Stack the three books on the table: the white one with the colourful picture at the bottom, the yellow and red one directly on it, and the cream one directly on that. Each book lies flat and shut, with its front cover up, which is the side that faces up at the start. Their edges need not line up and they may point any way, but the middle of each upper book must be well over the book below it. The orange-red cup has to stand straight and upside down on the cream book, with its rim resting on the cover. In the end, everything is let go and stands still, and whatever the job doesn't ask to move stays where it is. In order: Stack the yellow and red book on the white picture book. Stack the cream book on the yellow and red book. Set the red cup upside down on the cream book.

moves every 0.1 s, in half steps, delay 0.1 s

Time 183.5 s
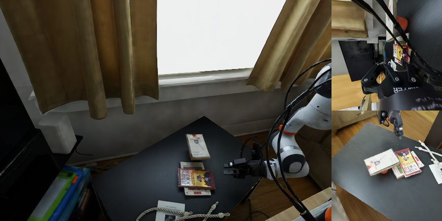C538 R578689378404524513523597498052e634554352

R502506581507524515500
R501510573505524515500
R500512569505524515500
R500514569505526517500
R503514564505526515500
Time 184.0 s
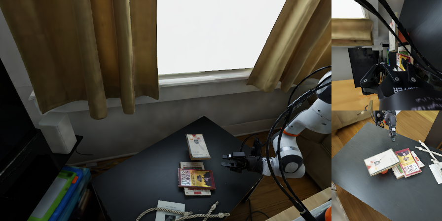C538 R578687389404515524515599498054e637559350

R504514555504522513500
R504516549504522513500
R501518546504522513500
R499518544505524515500
R496520541503524516500
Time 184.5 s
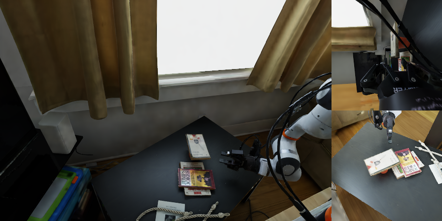C538 R577688395406508532508600499054e639565348

R498522540503526516500e502558485
R501520537504522511500e498550488
R503518530504516507500
R506516525504512505500
R505512524505510503500
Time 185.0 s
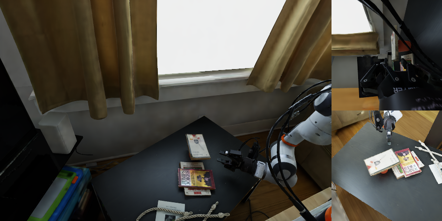C538 R576689398408501540501600498054e639570347

R507512523502510501500
R506512521502510501500
R503510516502508501500
R501508510
R500504506
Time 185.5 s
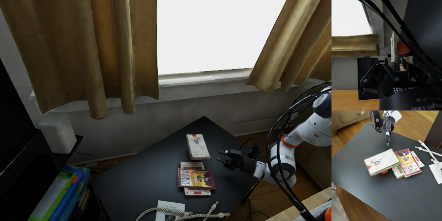C538 R577690400409501542500600499054e639572347

hold
hold
R502498499
hold
hold
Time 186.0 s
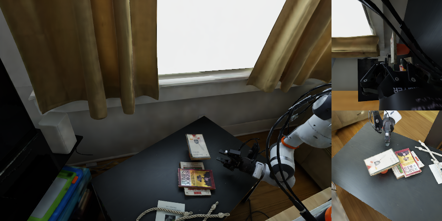C538 R577691401410500544500600500054e639573346

hold
hold
R485514505501500498500
R471528513
R458532519
R449534524
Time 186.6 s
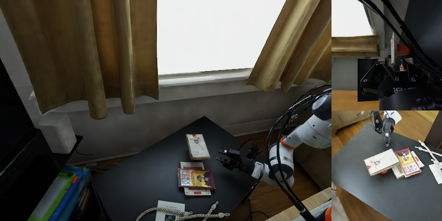C538 R575691402411498545499600501054e638575346

R447530525498500494500
R447526527498498492500
R451522525498498492500e455506522
R454522527498498492500e453504523
R462518520498498494500
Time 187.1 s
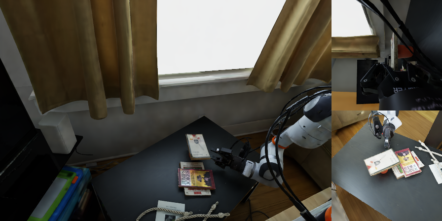C538 R566692406411497545498600502054e634577348

R472514511498496494500
R487504500498496494460
R498492494496496495460
R502490493496498495460
R501488491496498495460
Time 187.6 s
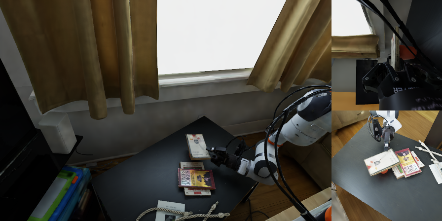C538 R562692408410497544498600502036e630578349

R501486489496498495469e488464516
R502484485496498495479e489462518
R501470489496496495484
R498454494495494497484
R497456497497494497484
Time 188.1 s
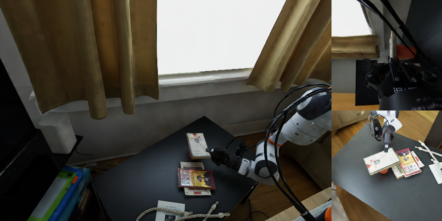C538 R562692408411498545499600502016e630576350

R499464496497496497490
R498474492495496497490
R496482489495496497490
R496488487495496497490
R496488489495496497490
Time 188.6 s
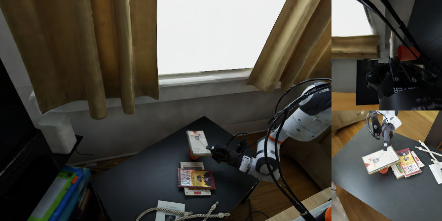C538 R562688408411499545499600502016e630572351

R498488492
R499488496
R500492500
R500496500
hold
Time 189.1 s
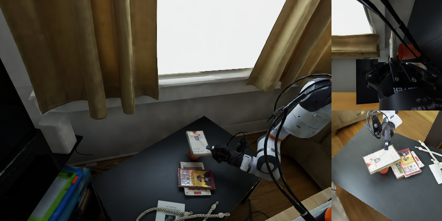C538 R562686407410501543501600501016e629569353

R502504499
R502504499
R501504502
R501504502
R501502502
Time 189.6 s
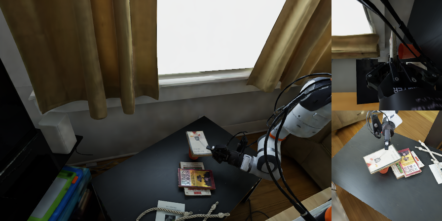C538 R562686407410501543501600499016e629568353

R498496494501486496490
R498488486501472489490
R494488468501458483490
R492488454502448479490
R488494439501444477490
R484502427501444475490
R483510417501444475490
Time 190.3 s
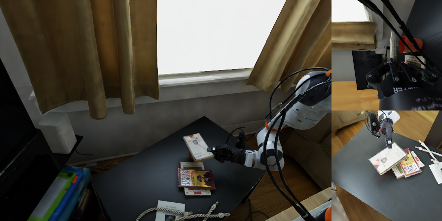C538 R561685400403509522509600501016e624563356

R483514411501444475490
R488514407500446473490
R493512408501446470490
R497512415501448468490
R501512420500448466490
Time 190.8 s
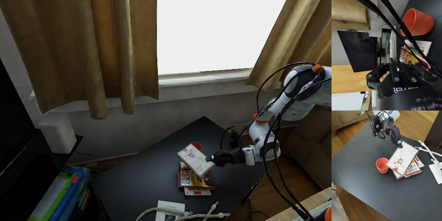C538 R557687385403521490520598506016e614558359

R507528433500448466490
R513546446503446468490
R513556467503460476490
R511562488503474482490
R510562505503486489490
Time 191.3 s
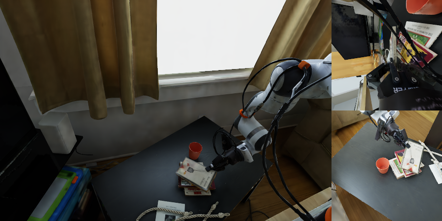C538 R557691374413535464532594513016e603555360

R512562511502492493490
R512554511503494495490
R509544508503496497490
R508532506503496497528
R506524505503496497528
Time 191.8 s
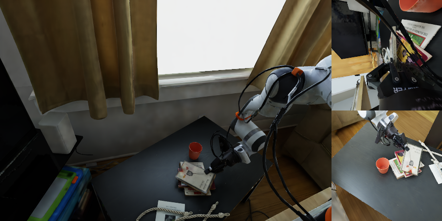C538 R557697374415537462534593514016e602559360

R506522506502496499528
R508524506502496499518
R517528509500494500509
R529530514501494502500
R542532521501494502500
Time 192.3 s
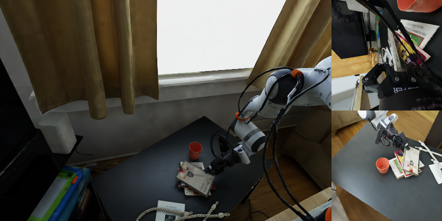C538 R557698375415537461534593514044e602561360

R552534526
R561520527
R561506523
R549502516
R546476520502496499500
